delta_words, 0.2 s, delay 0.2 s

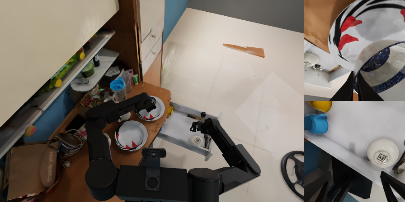R 312 1164 551, -38 91 14, 92 38 0, 85. L -1 1084 686, 24 95 20, -46 -7 89, 6. Camera 1199, 0 82 57, 100 0 0

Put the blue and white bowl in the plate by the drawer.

R right 28 down 58 near 11 tipnear 7 cw 1 tipright 17 open 1 L right 3 down 26 away 3 tipaway 8 cw 4 tipleft 12 close 6
